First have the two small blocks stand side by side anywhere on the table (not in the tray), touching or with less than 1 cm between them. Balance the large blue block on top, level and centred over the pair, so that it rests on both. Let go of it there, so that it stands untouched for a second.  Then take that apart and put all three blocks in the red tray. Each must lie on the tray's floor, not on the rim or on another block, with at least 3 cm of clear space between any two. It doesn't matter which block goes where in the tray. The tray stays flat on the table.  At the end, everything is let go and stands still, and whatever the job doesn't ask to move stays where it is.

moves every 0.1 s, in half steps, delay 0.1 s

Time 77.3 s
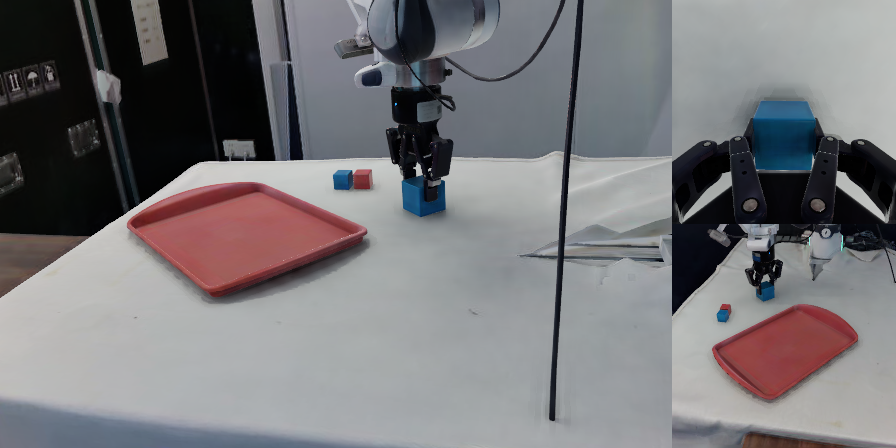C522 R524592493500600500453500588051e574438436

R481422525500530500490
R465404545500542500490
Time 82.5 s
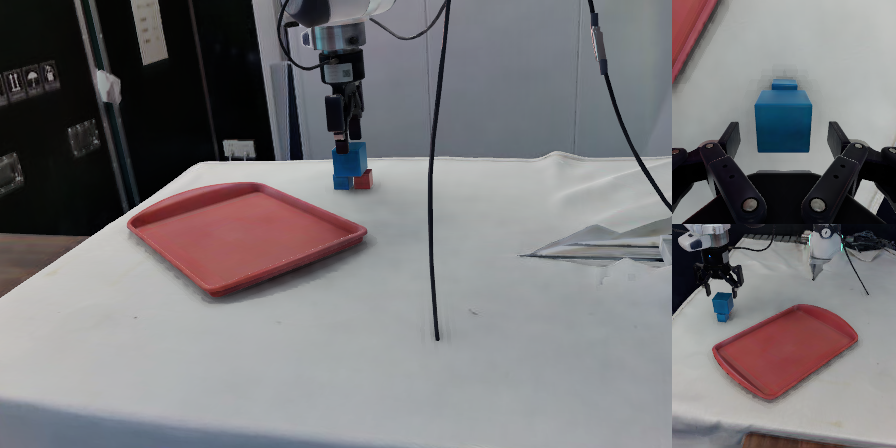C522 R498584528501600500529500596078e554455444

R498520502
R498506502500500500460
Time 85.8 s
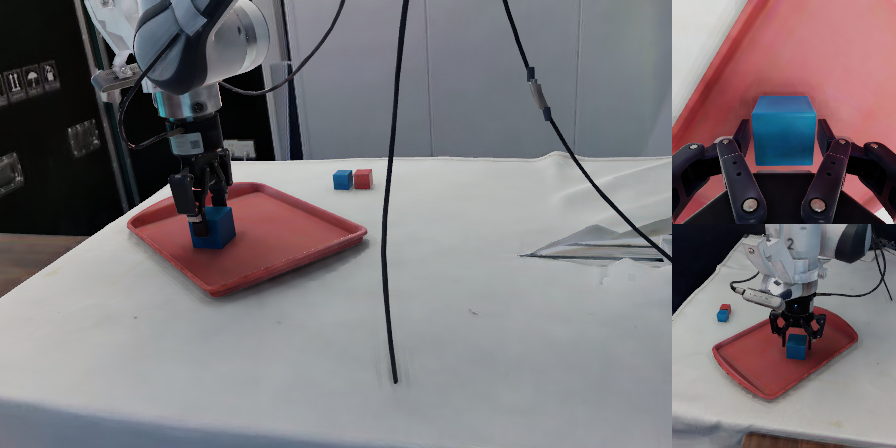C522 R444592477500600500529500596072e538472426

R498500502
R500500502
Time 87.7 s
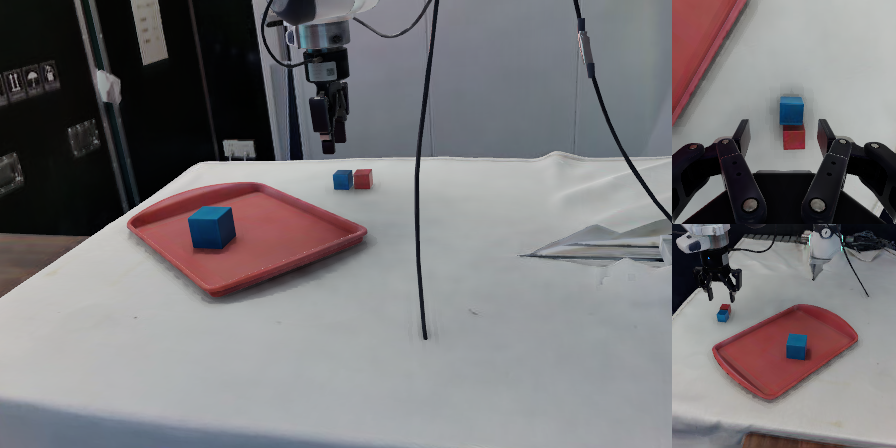C522 R493583529501600500529500596066e553457445

R500534504
R496512502
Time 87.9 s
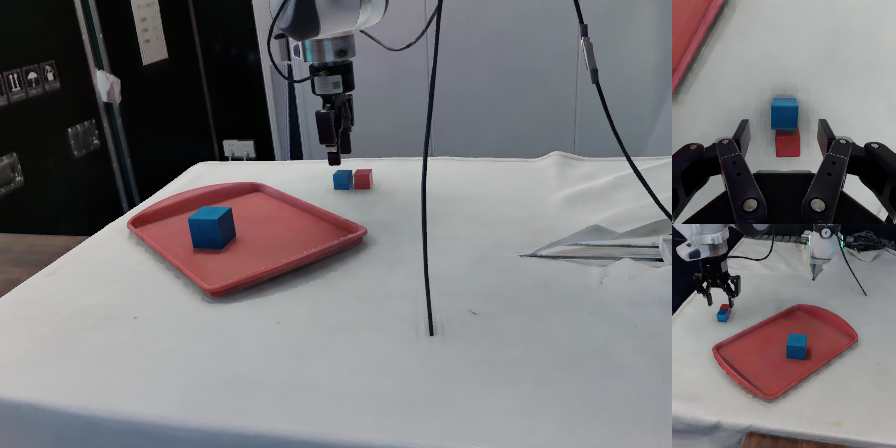C522 R493587529501600500529500596066e552459446

hold
hold
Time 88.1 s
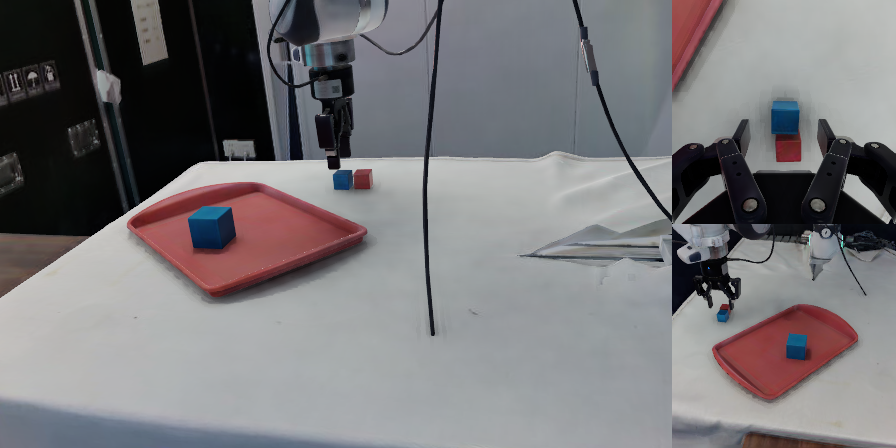C522 R493587530501600500529500596066e551459446

hold
hold
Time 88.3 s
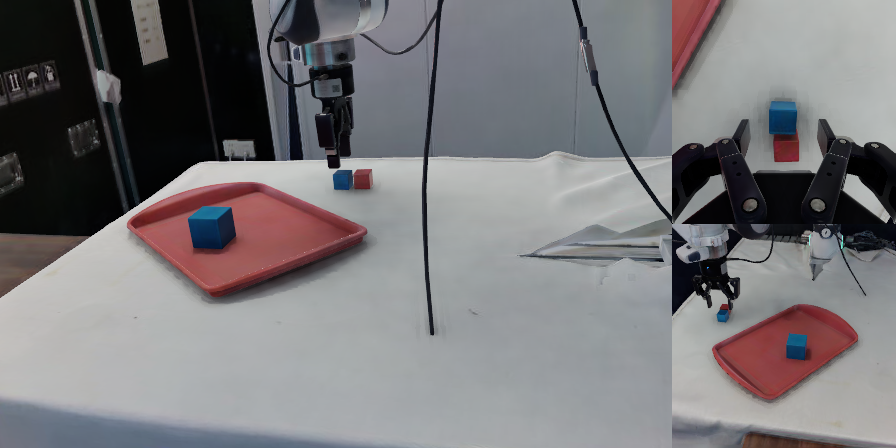C522 R493587530501600500529500596066e551459446

hold
hold
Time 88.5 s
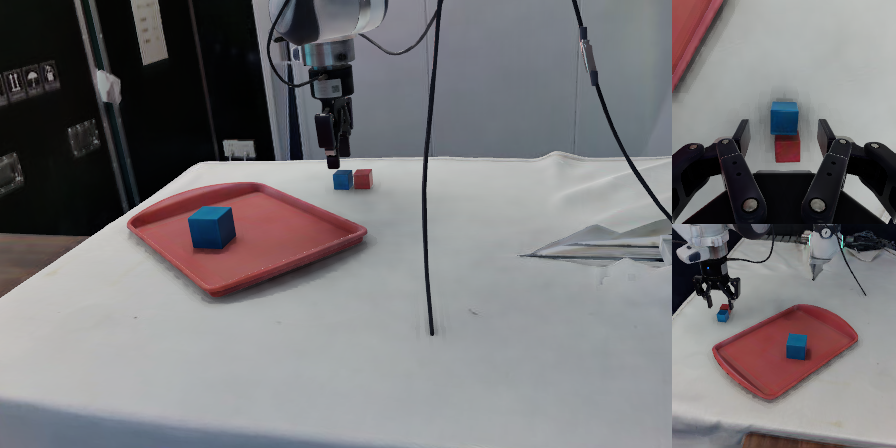C522 R493587530500600500529500596066e551459446

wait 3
R502512498500498500495
R502524498500498500495
R500536500500500502493
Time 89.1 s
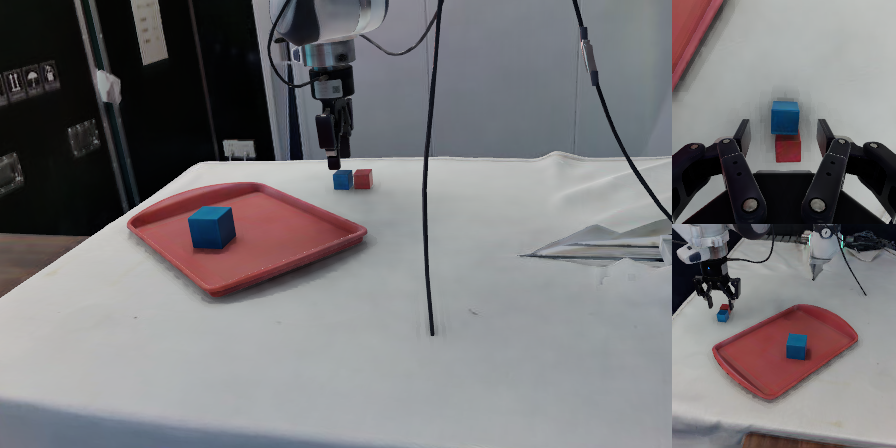C522 R493589529500600500528500596061e551460447

R499540504
R499528504
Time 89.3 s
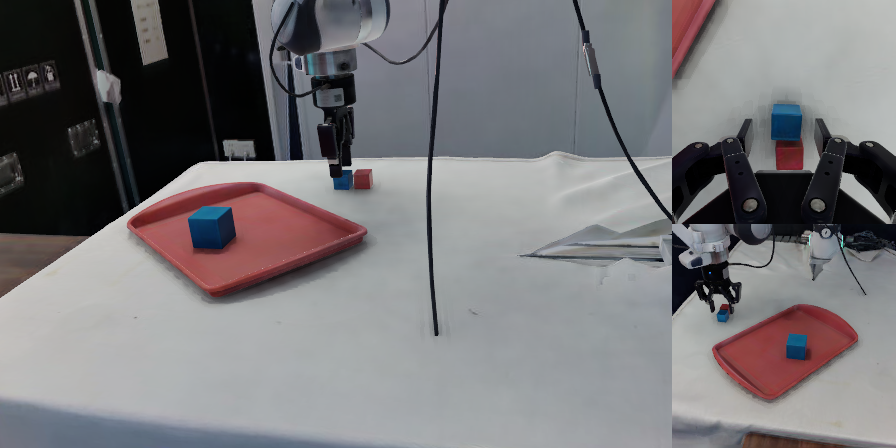C522 R494593529500600500528500596058e550462448

R499518504
R496506502500500500460
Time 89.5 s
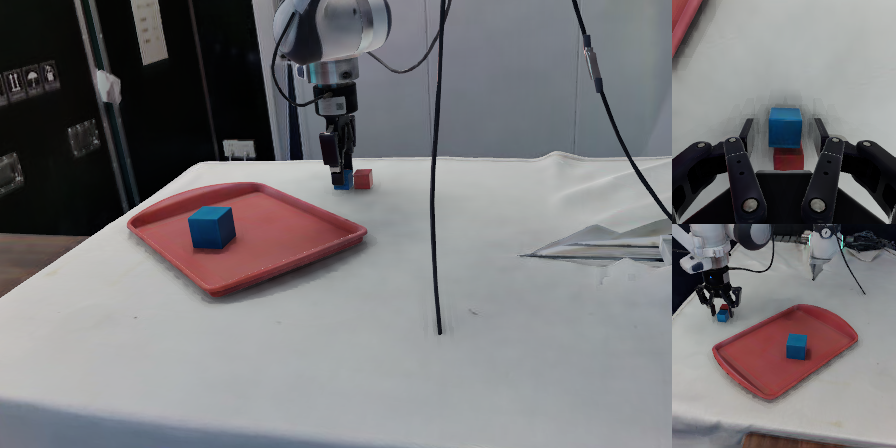C522 R494595529500600500528500596058e549463448

R496504502500500500460
R498502502500500500460
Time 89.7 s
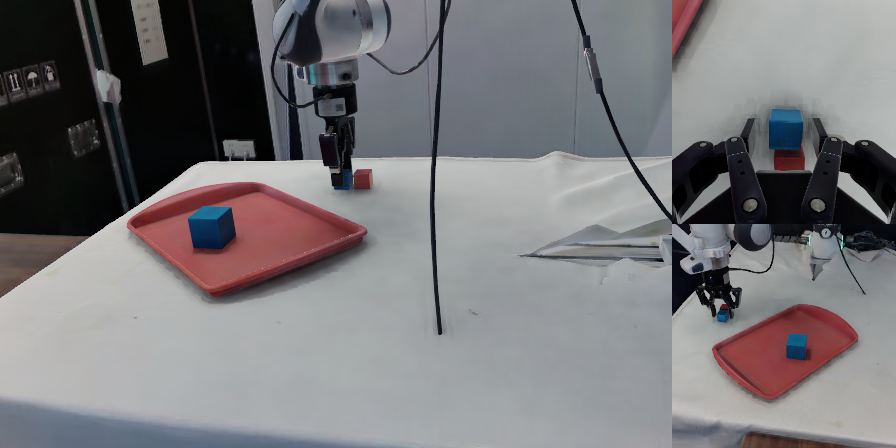C522 R493596529500600500528500596046e549463448

R498502502500500500460
R498502502500500500464
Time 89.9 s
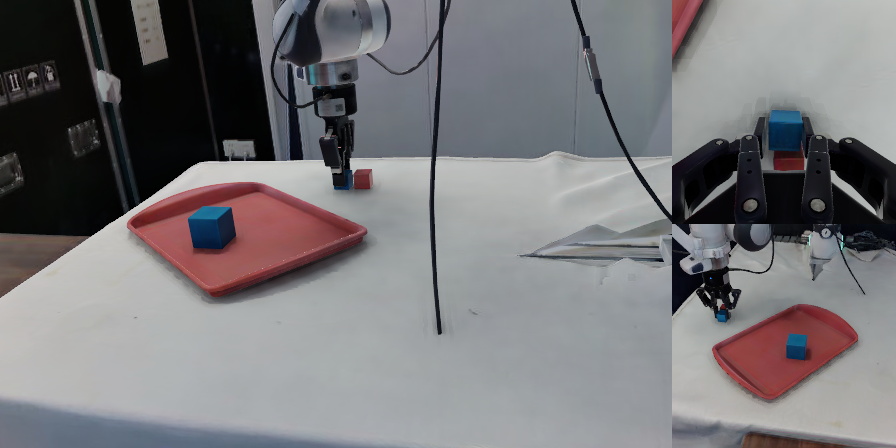C522 R493596529500600500528501596030e549463449

R498502500500500500471
R500502500500500500471
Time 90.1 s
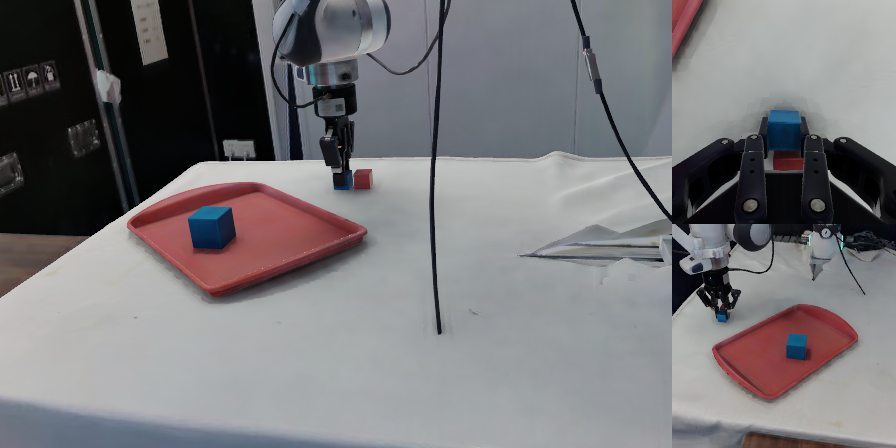C522 R493596530500600500528501596030e549463449

R500502500500500500471
hold
R500484500
R500464500
R487432492
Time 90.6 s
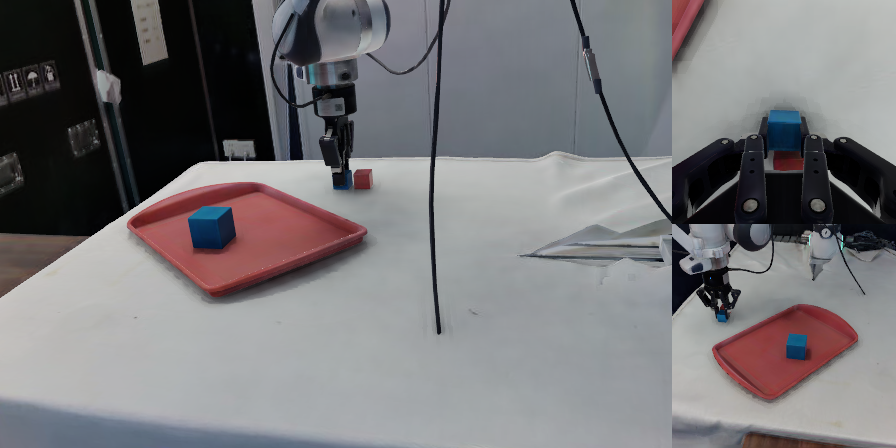C522 R493594530499600499528501596030e550462448

R478412483
R443434459
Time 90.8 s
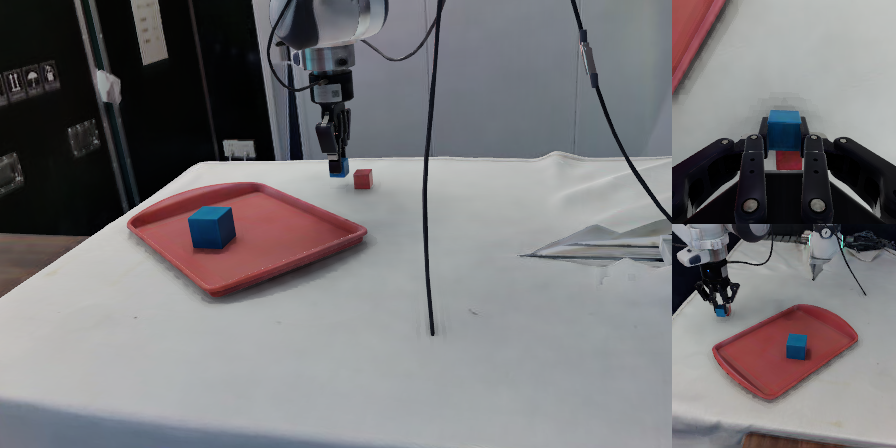C522 R490584528499600499528501596030e552459446

R417466444
R399496436
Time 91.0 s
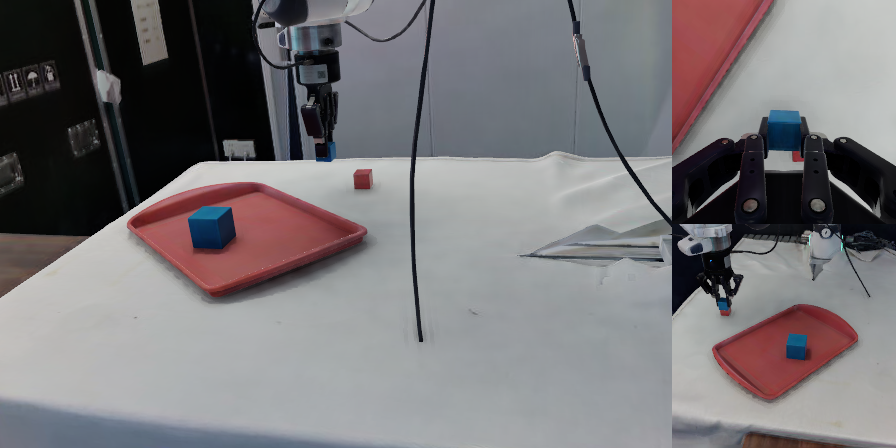C522 R482580522499600499528501596030e551458443

R400502440
R409508447
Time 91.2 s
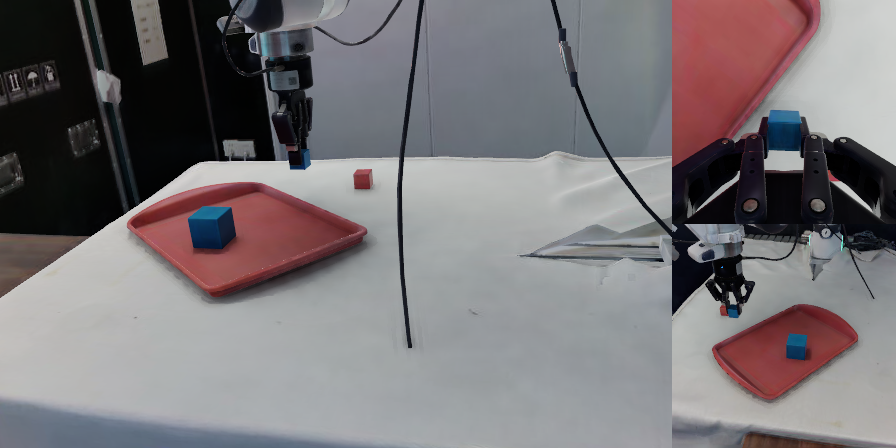C522 R471581515499600499528501596030e547461440

R413518450
R433538460
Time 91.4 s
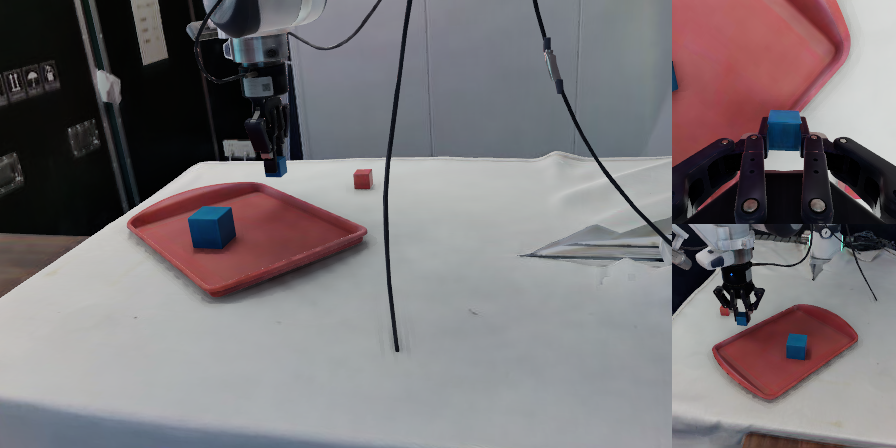C522 R462583509499600499528501596030e544465439

R448550472
R474544489
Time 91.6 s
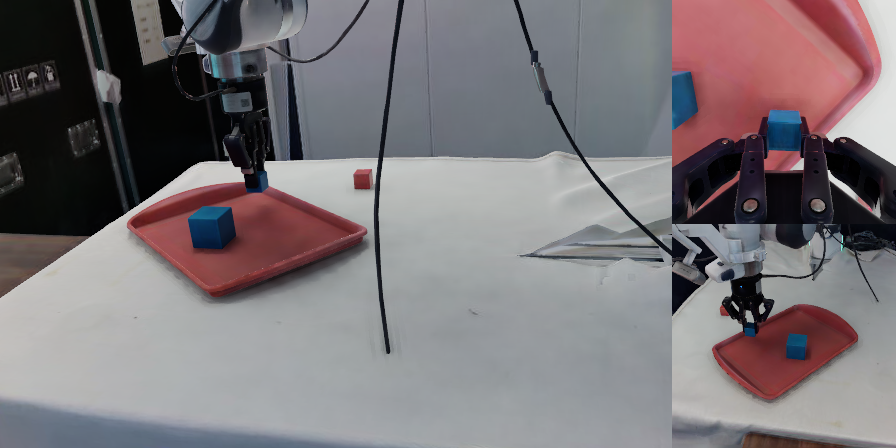C522 R456589505500600499528501596030e541470439

R488534499
R496518500
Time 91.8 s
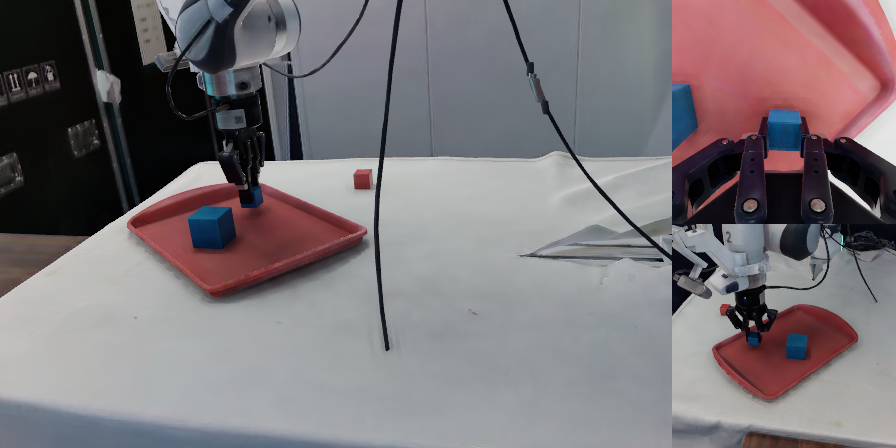C522 R455593505500600499528501596030e539473439

R496510500
R496502500502500500523
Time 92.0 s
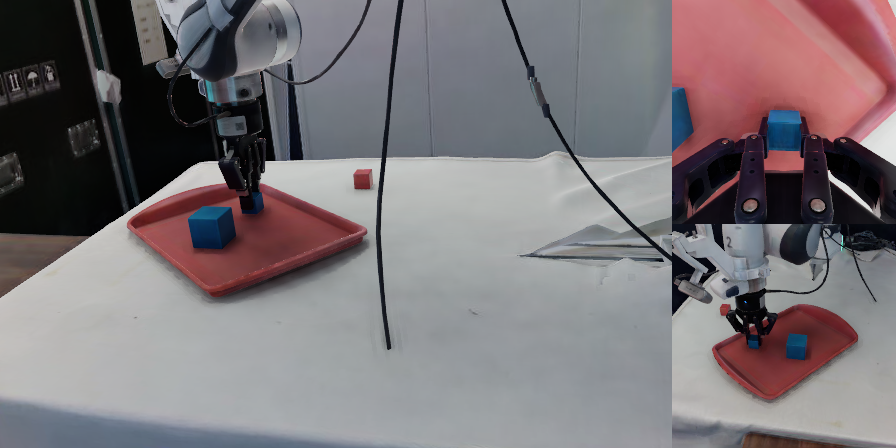C522 R455595505500600499528501596030e539474439

R498498502502500500523
R500498502502500500523
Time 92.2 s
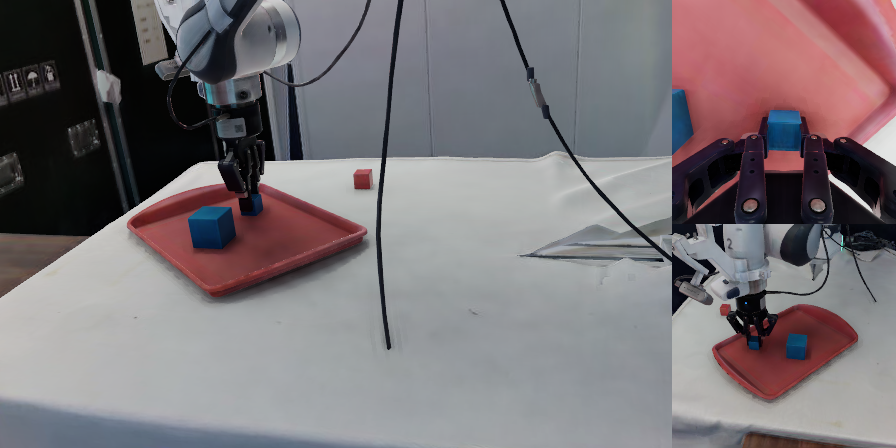C522 R454595505500600499528501596036e539475439

R500498502502500500516
R500498502502500500507
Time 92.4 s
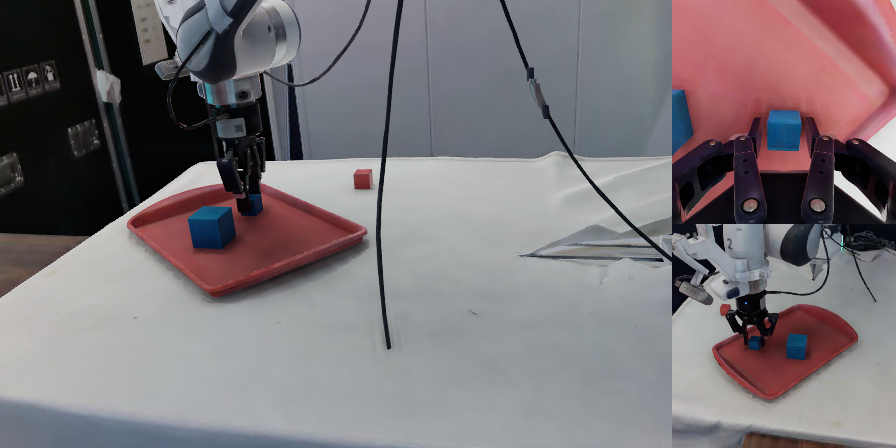C522 R454595505500600500528501596053e539475439

R500496502
R500496502
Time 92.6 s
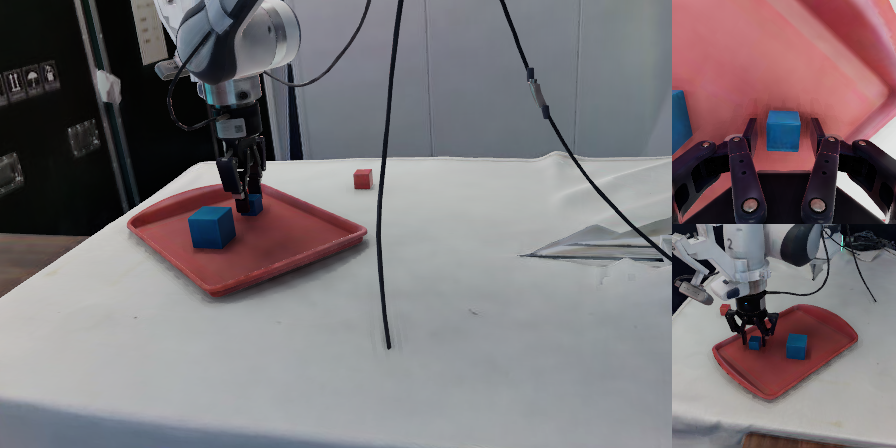C522 R454595505500600500528500596052e539475439

hold
hold
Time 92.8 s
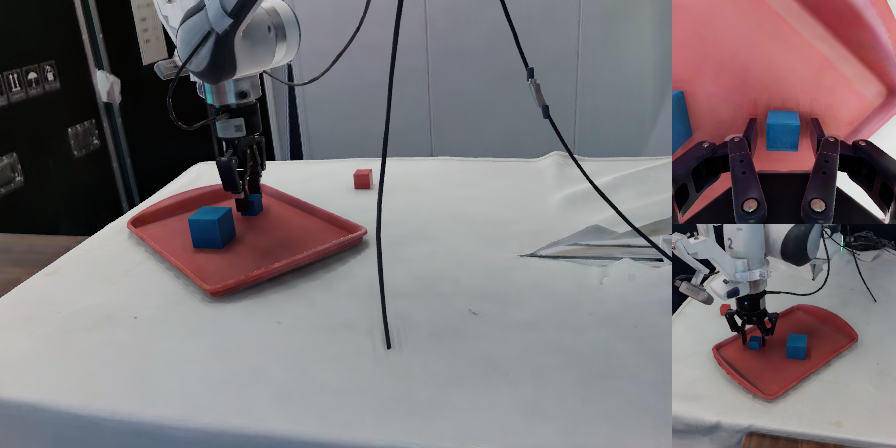C522 R454594505500600500528500596052e539475439

hold
R502480498
R502460500
